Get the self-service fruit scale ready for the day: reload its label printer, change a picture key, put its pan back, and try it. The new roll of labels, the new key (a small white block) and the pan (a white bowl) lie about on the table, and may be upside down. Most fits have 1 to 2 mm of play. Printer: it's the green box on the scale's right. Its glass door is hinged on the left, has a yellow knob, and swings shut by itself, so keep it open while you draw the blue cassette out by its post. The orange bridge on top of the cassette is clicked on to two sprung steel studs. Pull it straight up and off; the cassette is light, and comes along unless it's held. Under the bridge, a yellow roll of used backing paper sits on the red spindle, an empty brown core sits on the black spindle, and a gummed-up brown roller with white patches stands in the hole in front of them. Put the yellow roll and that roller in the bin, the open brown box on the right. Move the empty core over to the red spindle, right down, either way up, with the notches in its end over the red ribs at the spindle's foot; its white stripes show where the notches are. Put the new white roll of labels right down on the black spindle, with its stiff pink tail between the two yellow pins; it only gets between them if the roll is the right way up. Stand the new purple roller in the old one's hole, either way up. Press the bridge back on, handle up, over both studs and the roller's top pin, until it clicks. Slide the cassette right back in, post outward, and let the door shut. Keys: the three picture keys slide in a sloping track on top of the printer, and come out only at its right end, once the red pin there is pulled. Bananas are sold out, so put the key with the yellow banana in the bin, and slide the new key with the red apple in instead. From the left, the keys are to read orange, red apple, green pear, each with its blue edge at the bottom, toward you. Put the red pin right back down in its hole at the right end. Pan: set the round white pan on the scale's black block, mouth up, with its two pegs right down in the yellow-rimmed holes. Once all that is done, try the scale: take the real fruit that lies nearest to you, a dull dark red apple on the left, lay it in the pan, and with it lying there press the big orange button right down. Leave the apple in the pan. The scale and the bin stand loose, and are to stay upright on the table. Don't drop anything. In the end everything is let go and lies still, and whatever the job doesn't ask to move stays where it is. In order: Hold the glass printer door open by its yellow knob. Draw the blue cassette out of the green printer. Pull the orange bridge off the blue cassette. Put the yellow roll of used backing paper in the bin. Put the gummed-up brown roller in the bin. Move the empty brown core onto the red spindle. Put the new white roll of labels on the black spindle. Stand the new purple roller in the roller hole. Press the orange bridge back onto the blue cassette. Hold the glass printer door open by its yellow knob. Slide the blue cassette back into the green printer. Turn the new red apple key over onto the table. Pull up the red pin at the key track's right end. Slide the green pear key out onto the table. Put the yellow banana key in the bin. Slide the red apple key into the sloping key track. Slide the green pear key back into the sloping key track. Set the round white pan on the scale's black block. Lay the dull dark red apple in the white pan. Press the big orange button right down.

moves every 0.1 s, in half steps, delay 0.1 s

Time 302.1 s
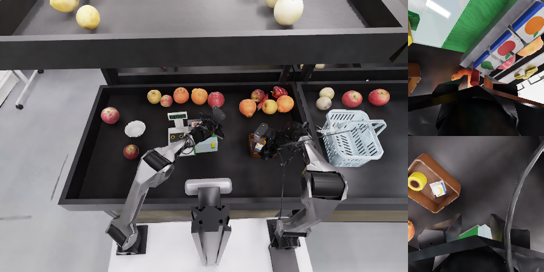C557 R558721374473594519441499420043 L510732420529565570432462563028

hold
L499470484
L500444467
L478422466497492500500
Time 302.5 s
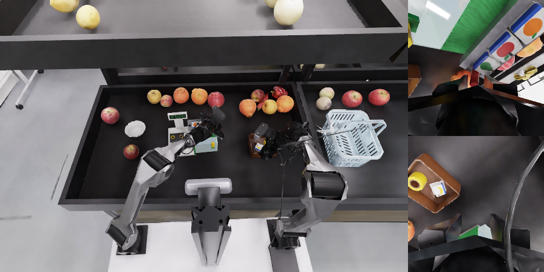C557 R558721374473594519441499420043 L509729419527566570431462562028

L457412470495486504500
L434432485492478507500
L418456496490474507500
L411470506490474507500
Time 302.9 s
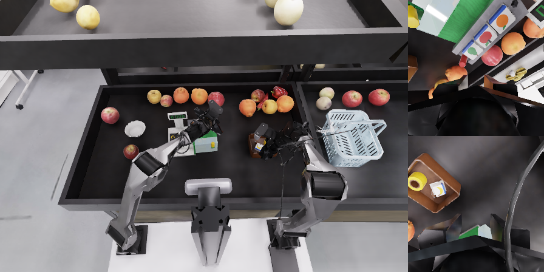C557 R558721374473594519441499420043 L502716416520568571427462557028

L435482506492480504500
L437486508494480505500
L431488508492478507500
L421486508492474507500
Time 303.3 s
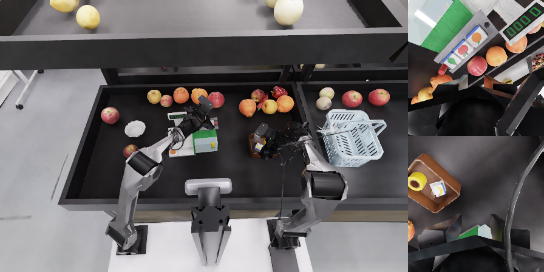C557 R558721374473594519441499420043 L490714418509572569422463549028

L411490508490472507500
L404496511490470507500
L404502511490470507500
L434502505492478507500
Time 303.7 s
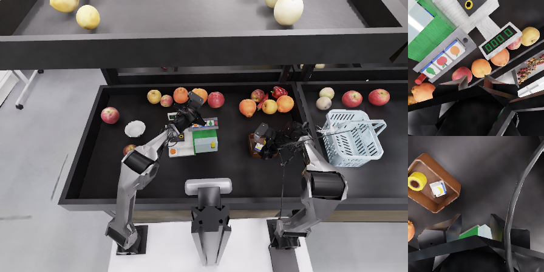C557 R558721374473594519441499420043 L476713420496575566416462539028

L435508506492478507500
L428516506491478508500
L417526508490474510500
L408538509489472512496
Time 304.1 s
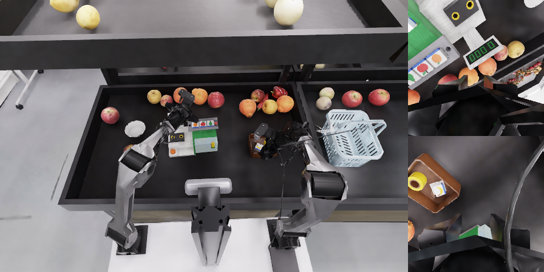C557 R558721374473594519441499420043 L466713422488577562412463530028

L406546509488470513500
L408546509489472514500
L410550507489472514500
L408554506489474514500
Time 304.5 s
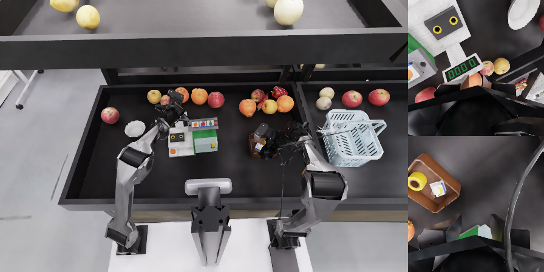C557 R558721374473594519441499420043 L453719424477580556410461519025

L408556506488472516500
L433540502490480513500
L436542499490480513500
L430548500489480514500
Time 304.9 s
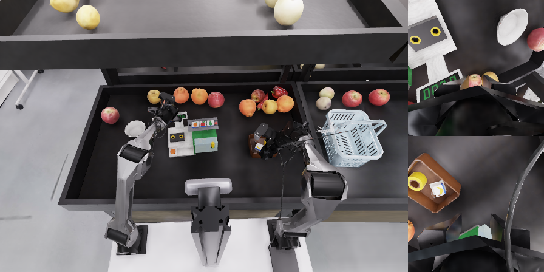C557 R558721374473594519441499420043 L443726425469581550409460510025

L417558500488476516500
L434546495489482514500
L434548495489482514500
L432552497489480514500
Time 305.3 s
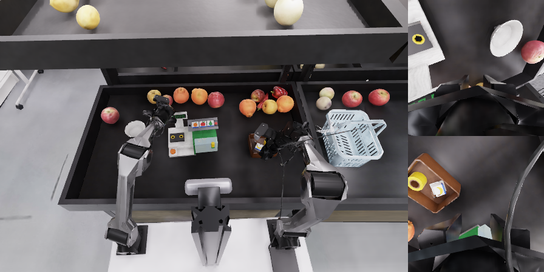C557 R558721374473594519441499420043 L434733427463582544409458503025

L425562496489478514500
L437548490489482514500
L440544490489484514500
L445540494490486513500
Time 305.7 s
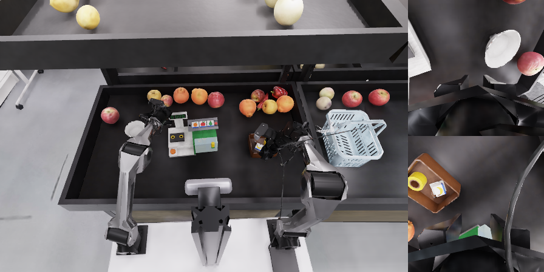C557 R558721374473594519441499420043 L427741428459583539410456497025

L446540495492486514500
L447540490490486513500
L456528489490490513500
L463522490493492512500
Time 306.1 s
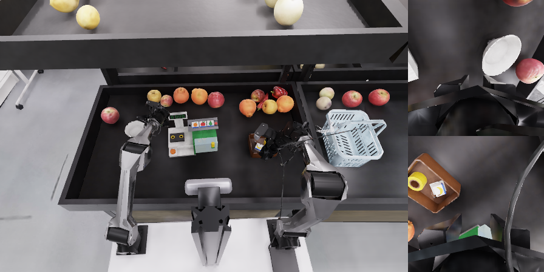C557 R558721374473594519441499420043 L421748429456583535411456493025

L467518490493494512500
L469516492493496512500
L469516492493496512500
L470514493494496511500
